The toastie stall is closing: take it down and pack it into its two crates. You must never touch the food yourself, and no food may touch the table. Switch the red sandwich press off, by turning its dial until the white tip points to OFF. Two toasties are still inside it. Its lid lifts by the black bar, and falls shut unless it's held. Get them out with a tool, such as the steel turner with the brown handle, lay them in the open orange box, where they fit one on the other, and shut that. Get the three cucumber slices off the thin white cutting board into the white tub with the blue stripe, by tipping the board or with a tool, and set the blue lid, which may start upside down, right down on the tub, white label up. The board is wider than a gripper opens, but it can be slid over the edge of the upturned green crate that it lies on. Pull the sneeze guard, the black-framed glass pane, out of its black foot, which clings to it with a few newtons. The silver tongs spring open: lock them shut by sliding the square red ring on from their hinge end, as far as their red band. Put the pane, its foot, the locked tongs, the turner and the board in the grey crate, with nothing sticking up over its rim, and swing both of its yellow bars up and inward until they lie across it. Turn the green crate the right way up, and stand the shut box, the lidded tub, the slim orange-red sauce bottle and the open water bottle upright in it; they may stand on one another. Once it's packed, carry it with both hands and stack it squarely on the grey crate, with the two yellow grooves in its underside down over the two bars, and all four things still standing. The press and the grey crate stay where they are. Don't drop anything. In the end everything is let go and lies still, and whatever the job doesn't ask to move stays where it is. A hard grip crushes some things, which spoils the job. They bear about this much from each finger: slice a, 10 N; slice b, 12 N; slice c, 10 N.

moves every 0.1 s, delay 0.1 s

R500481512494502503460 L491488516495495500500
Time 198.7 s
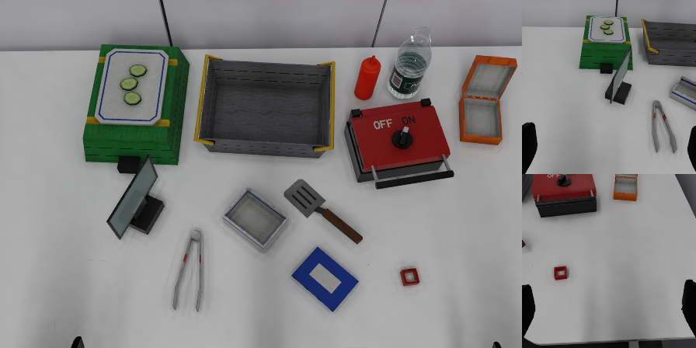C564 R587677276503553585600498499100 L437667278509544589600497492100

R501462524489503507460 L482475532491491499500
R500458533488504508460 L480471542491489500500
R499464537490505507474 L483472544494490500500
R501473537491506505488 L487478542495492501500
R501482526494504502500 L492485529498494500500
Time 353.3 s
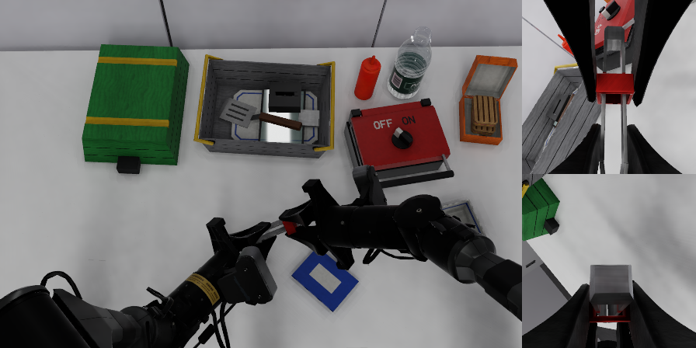C564 R513703326429565529538569439025 L505704324562530572538569438016

hold
hold
hold
hold
R500499500500500501524
R500499500500500501524
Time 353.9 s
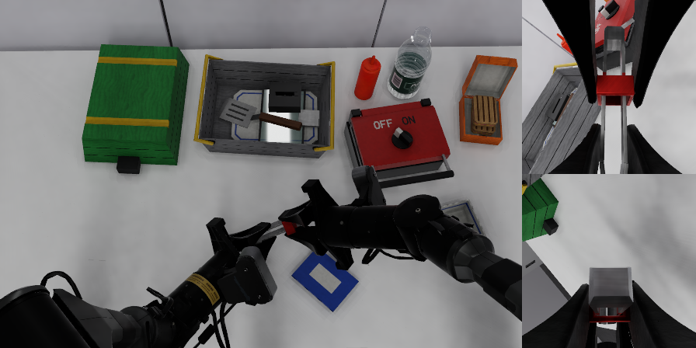C564 R513704326429565528538569439033 L505705324562531572538569438016

R500499500500500501515
hold
hold
hold
hold
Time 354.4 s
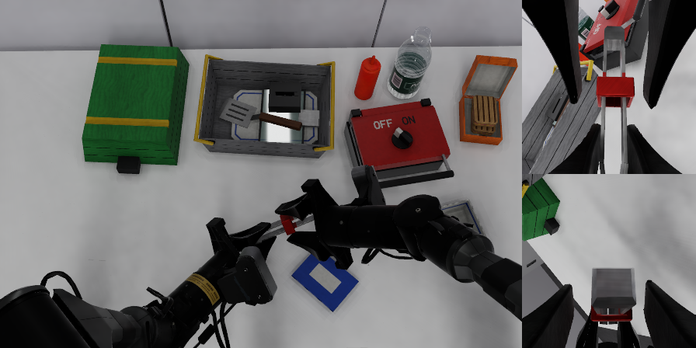C564 R512704326429564529538570439047 L505705324562531572538569438016

hold
hold
R509493496
R518485492
R525478490
R528475489
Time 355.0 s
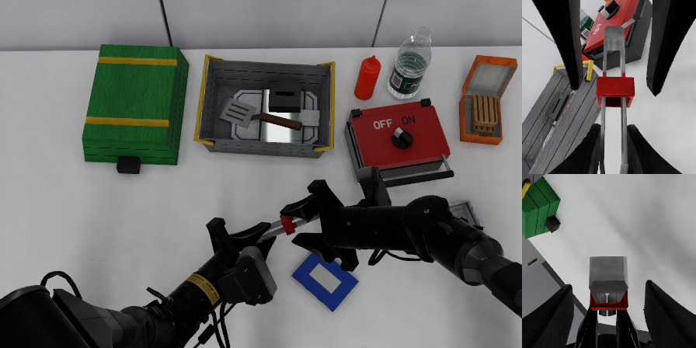C564 R516700324428563528537570438047 L505705324562531572538569438016

R519483492
R510491495
R504497498
R503498499
R503498500
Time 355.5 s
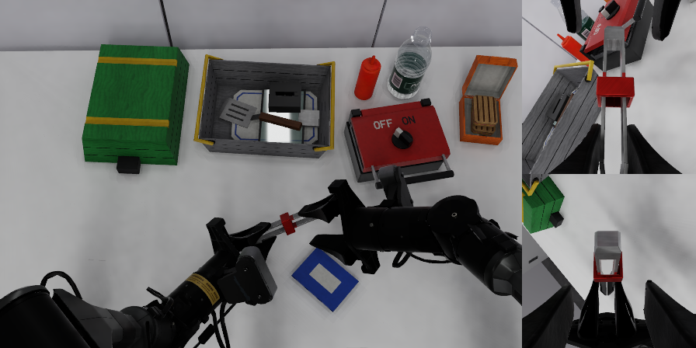C564 R521696322428564528538569439047 L505705324562531572538569438016

R503498500
R502498500
hold
hold
hold
hold
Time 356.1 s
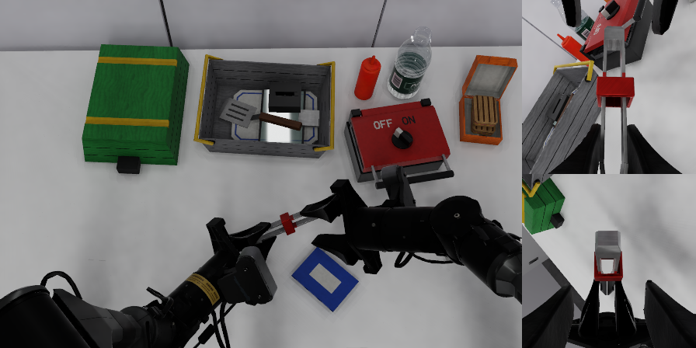C564 R521696322428564528538569439047 L505705324562531572538569438016

R511493504505497493491
R522487507510494487491
R527485514514492483482 L499492501493498496490
R526485520516491482485 L499484503486497492490
R521490526516491482492 L498479506480495491490
R518494531516491482500 L497480507478494491490
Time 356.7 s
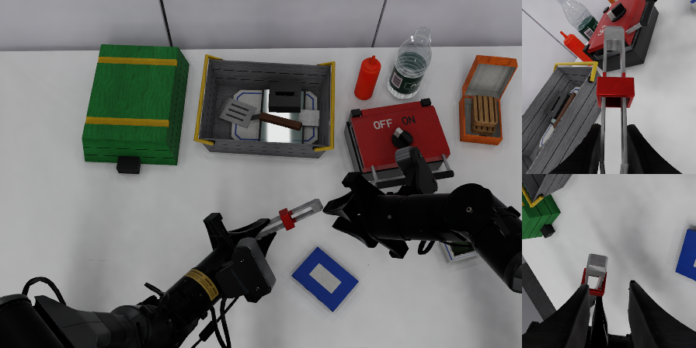C564 R531691327440573532558568455025 L505700325562534571545559433016

R514500536516491482500 L497485511477493493490
R512506540515491482500 L496490515477492494490
R509510545515491482500 L497496521478490495490
R507510549517491482500 L498500525479489496490
R504507539513493487500 L498503518484492498490
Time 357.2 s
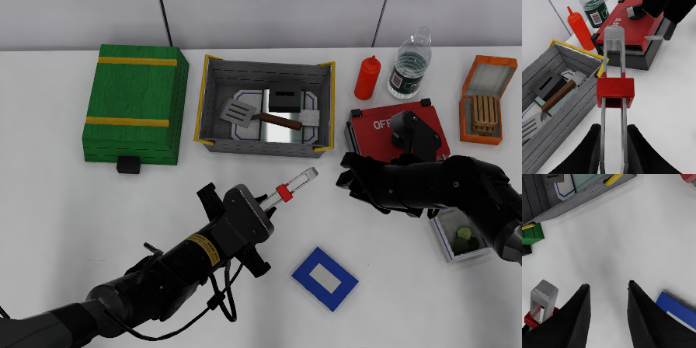C564 R536694341454580539578558475025 L505694333558547567560531426016

R501509538512493489500 L497507518486492499490
R498511541512493489500 L495510520487492500490
R497513545513493489500 L494510523487491500490
R496515546513493489500 L492509524487490500490
R495515546512493489500 L491509524488489500490
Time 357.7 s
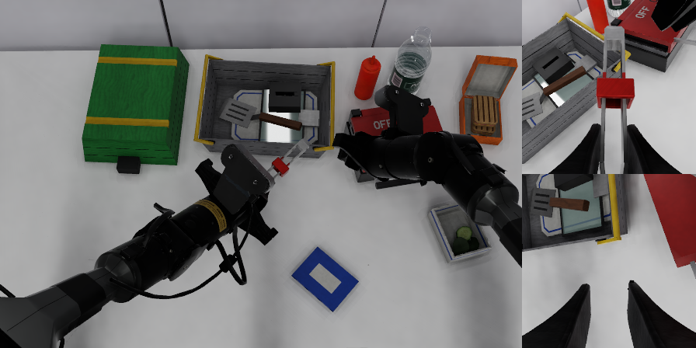C564 R538700356462581545588547489025 L504695342551557565570516430016

R494515547512494489500 L490509525489488500490
R494510536510495492500 L492508518491491501490
R494504522507497496500 L490509524490489501490
R494499512505498499500 L488511531488486500490
R494497509504499500500 L489510527490487500490
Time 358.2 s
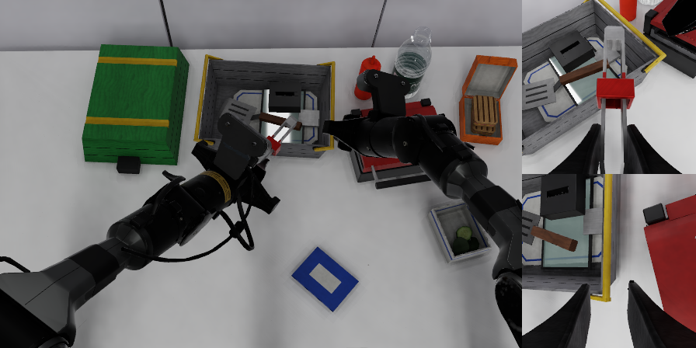C564 R538705366468581549592538497025 L501697353541564565580508441016

R494496508504499500500 L488511528490487500490
R494497507504499501500 L488513532490485500490
R495497507504499501500 L489513532491486501490
R496498506 L487515533492486501490
R497499504 L486516534493486502490
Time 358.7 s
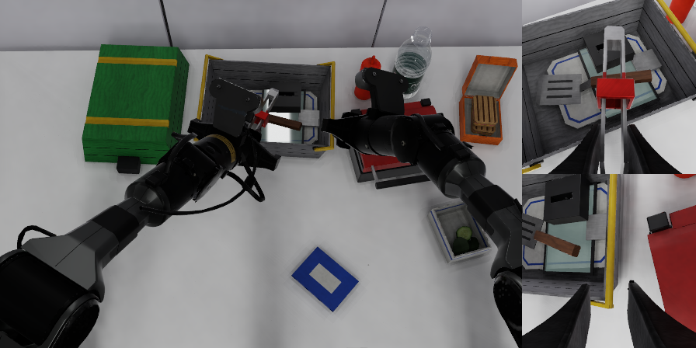C564 R537705368468580551593538499025 L498701366530571564591500458016

R497499502 L486517534494486502490
L489513525495489502490
L489512519496491502490
L489511516497492502490
L489509515497493502490
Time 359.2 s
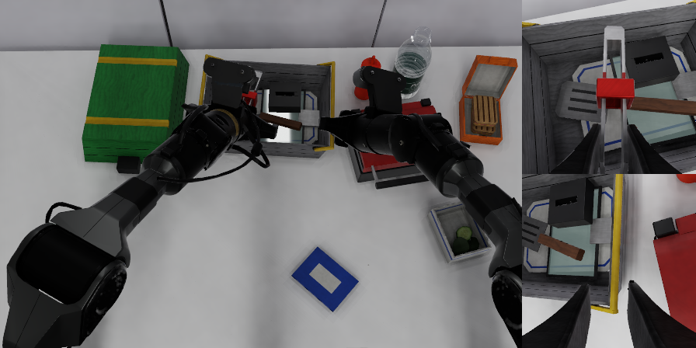C564 R536704368467579552592539500025 L495706378520574564596498472016

L488509513497493502490
L490507510498494502490
L491506508498495502490
L492506507498496502490
L492505507498496502490
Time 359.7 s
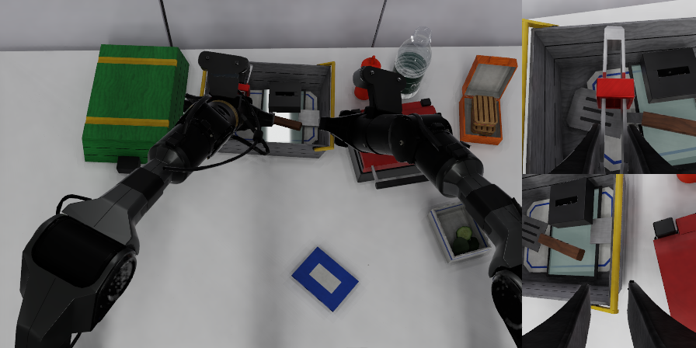C564 R536704368467579552592539500025 L492709382515575564598497480016

L492505506498496502490
L493505505498497502490
L494504503498498502490
L495503501499499503490
L495502500
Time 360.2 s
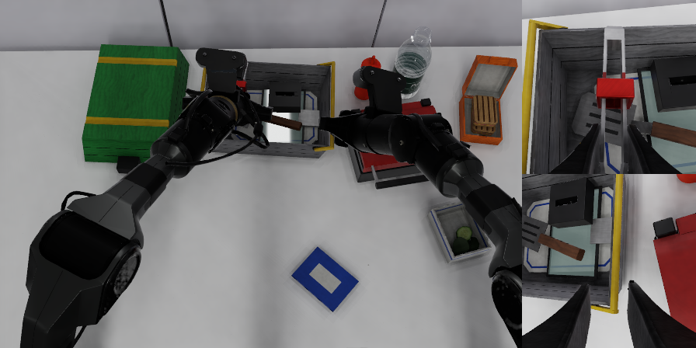C564 R536704368467579552592539500025 L491710385513576564599497483016

L496501499
L496501499
L496502499
L497501499
hold
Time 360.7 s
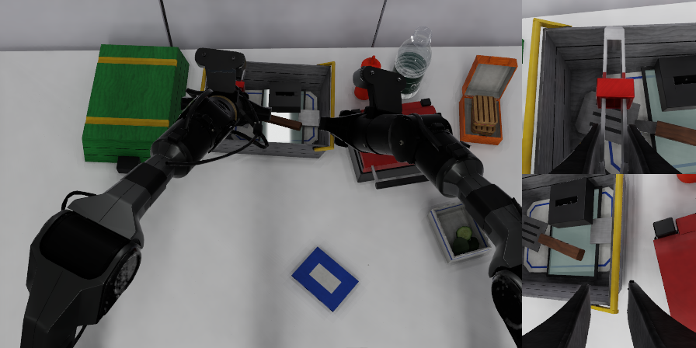C564 R536704368467579552592539500025 L490711384512576564599499484016

hold
hold
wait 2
L500508500
L501514500
L501516500
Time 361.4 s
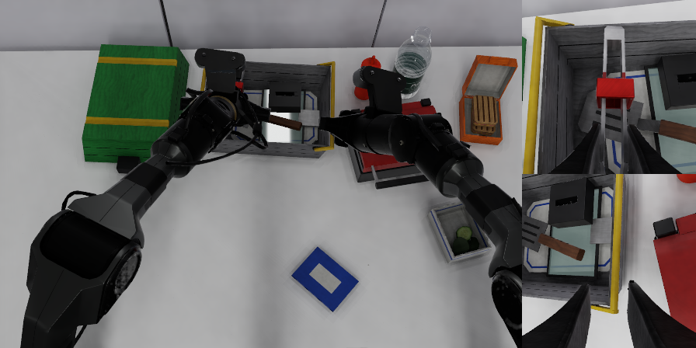C564 R536704368467579552592539500025 L490712385510576564599500484016

L501517500
L502515499
L502513499
L502512499
L502510499
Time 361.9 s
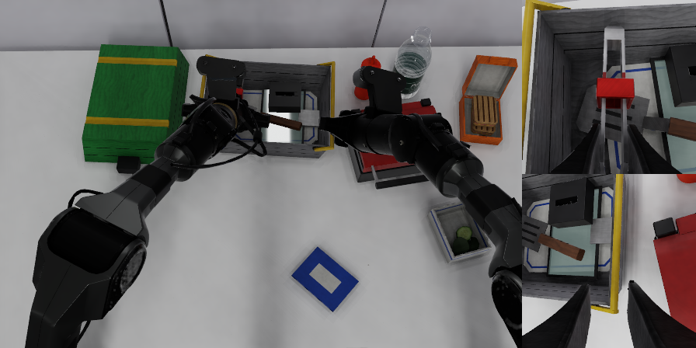C564 R536704368467579552592539500025 L490717385510576564599500484016

L501510499
L501511499
L502510498
L501507498
L501505498
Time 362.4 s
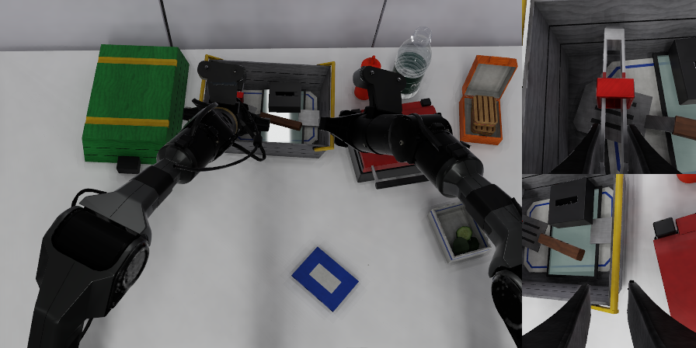C564 R536704368467579552592539500025 L490720385510576564599500484016

L502503499
L501503499
L501503499
L501502499
hold
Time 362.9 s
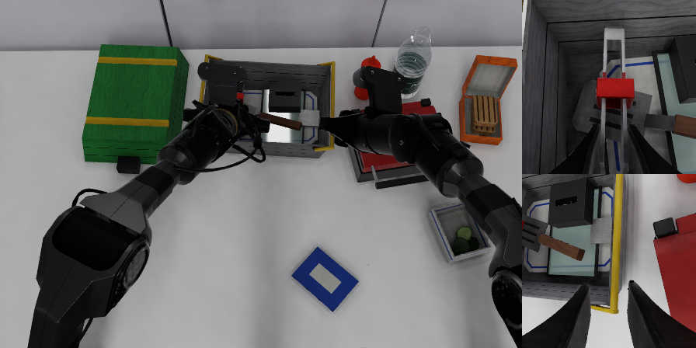C564 R536704368467579552592539500025 L490720385511576564599500483016

hold
hold
L500501499499500499515
L500501499499500499515
L500500500499500500511
hold
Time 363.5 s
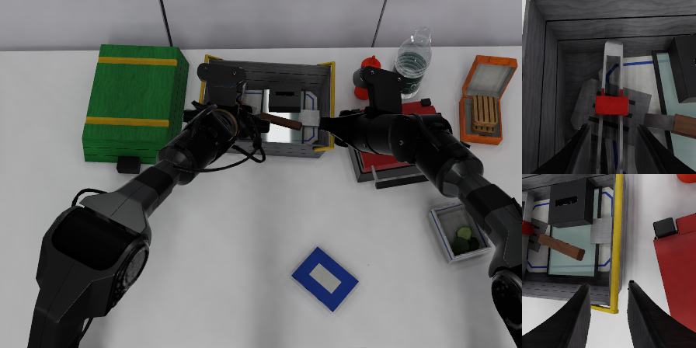C564 R536704368467579552592539500025 L490720385511576564599499484029

hold
hold
hold
hold
L499486496
